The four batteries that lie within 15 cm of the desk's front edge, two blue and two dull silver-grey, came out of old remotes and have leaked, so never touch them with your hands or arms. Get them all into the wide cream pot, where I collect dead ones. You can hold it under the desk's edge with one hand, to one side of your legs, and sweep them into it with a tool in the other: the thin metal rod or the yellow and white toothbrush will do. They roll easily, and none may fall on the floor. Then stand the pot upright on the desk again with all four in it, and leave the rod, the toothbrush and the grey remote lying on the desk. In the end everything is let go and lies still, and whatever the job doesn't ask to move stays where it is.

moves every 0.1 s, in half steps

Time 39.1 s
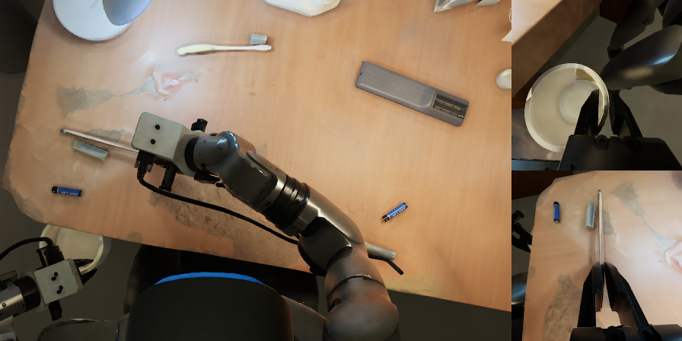C584 R479707267433574505523515596006e541671239 L455730222564572526539499408012e451671186

R493516464494500498495
R499506453492500497495
R501504449492502497495
R499502449492502497495
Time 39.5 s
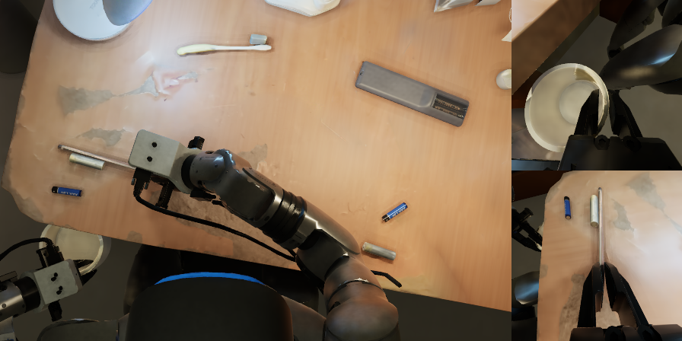C584 R478709261433574503524518595006e541673235 L455731222564572526539499408012e451671186

R497502448492500499495
R497500453494496500495
R499500455494492500495
R499500460494488498495
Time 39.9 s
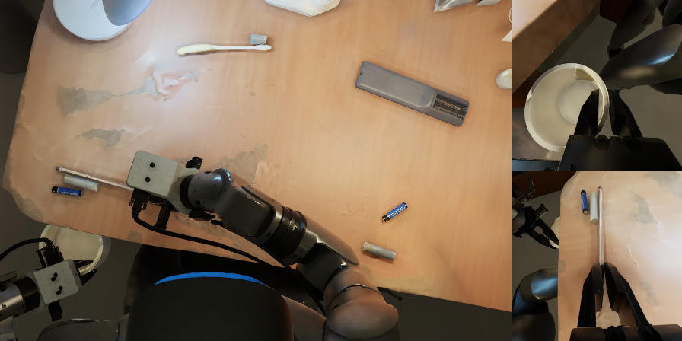C584 R478708252433574499522521595006e541675231 L455731222564573526539499408012e451671186

R499502461494488498495
R499502460494486498495
R499502461496486499495
R500502464498486499495
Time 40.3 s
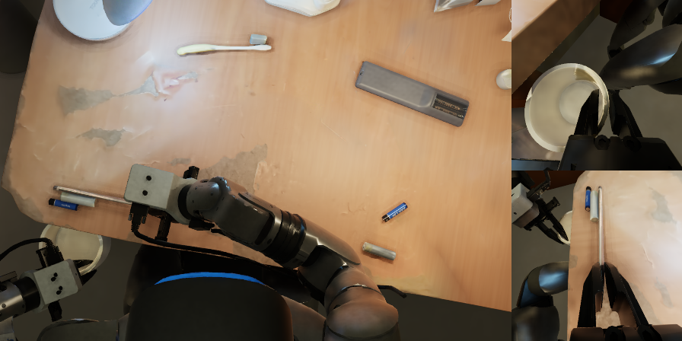C584 R477708247434575493516522596006e542675231 L455731222564573526539499408012e451671186

R498502468498486499495
R498502476496490499495
R499502485496494499495
R499502491
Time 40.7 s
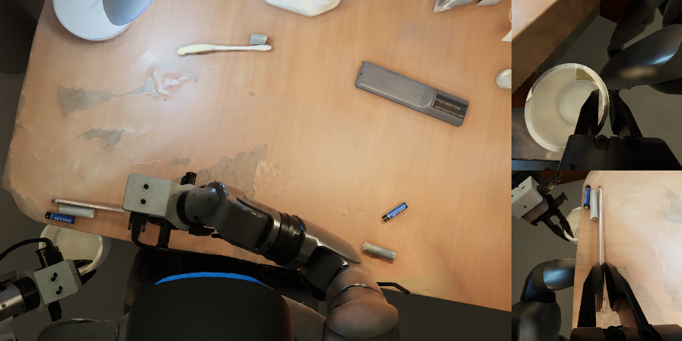C584 R477708245435575490511523597006e542675231 L455731222564573526539499408012e451671186

R499502491
R500502494
R500502494
R500502494
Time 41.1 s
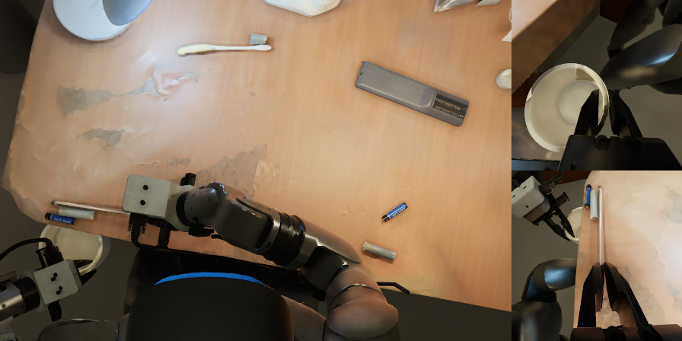C584 R477708244435575489511523597006e542675231 L455731222564573526539499408012e451671186

hold
hold
hold
hold
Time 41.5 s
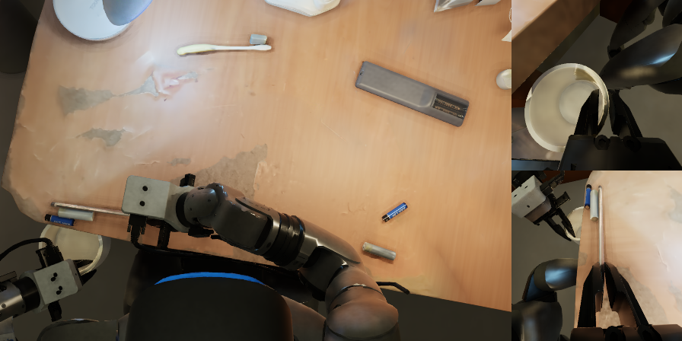C584 R477708244435575489511523597006e542675231 L455731222564573526539499408012e451671186

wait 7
R499500496
R498500489500496500495
R495500484501494498495
R495500484501492498495
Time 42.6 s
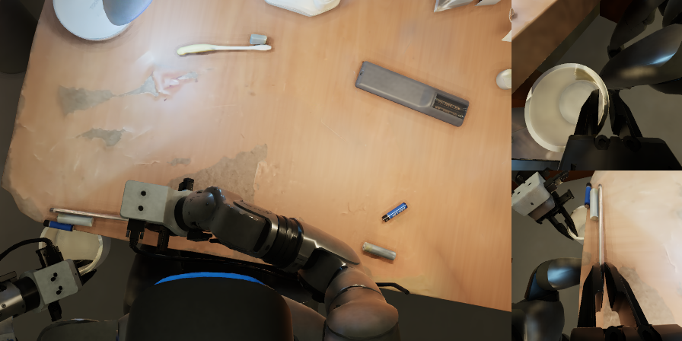C584 R477709242436575487509524597006e542675230 L455731222564573526539499408012e451671186

R494498485500492500495
R496498488502490501495
R494496487502490501495
R494496487502488501495
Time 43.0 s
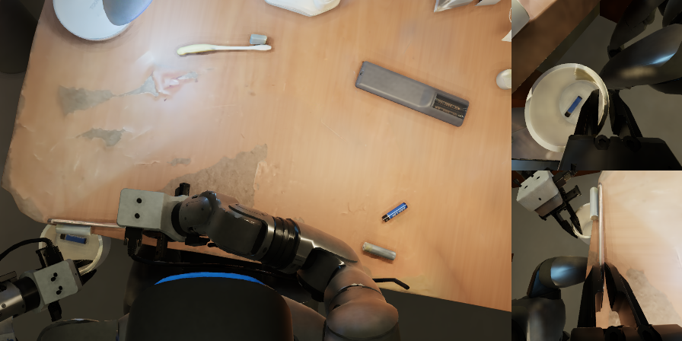C584 R476709239437576484504524597006e541675231 L455731222564573526539499408012e451671186

R493496491500488500495
R491496490499486502495
R493496495499490502495
R494496498501494503495
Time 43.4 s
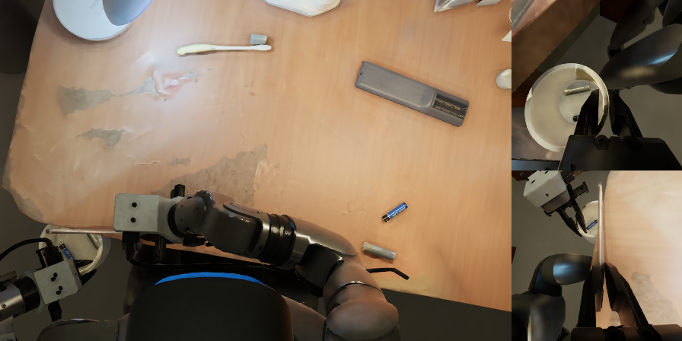C584 R476709238439577480499524597006e540675232 L455731222564573526539499408012e451671186

R495494502
R495494502
R495494502
R495494502
